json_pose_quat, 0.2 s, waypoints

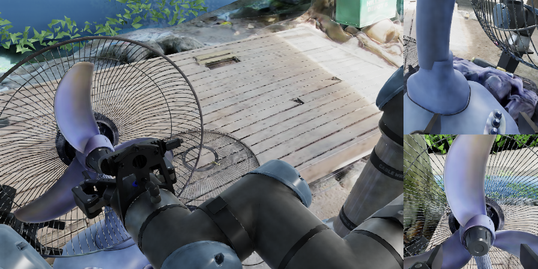R 367 59 593, 95 0 -32, -2 -100 -4, 87. L 510 170 276, -38 -79 -47, -92 32 21, 88. Camera -86 167 1065, 62 -39 -67, -53 -84 0
{"right": {"position": [0.367, 0.059, 0.593], "rotation": [0.012, -0.811, 0.020, -0.585], "gripper": 0.087}, "left": {"position": [0.510, 0.170, 0.276], "rotation": [0.466, 0.541, -0.665, 0.219], "gripper": 0.088}}

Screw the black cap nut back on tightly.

{"right": {"position": [0.366, 0.060, 0.592], "rotation": [0.012, -0.811, 0.019, -0.584], "gripper": 0.088}, "left": {"position": [0.510, 0.170, 0.277]}}
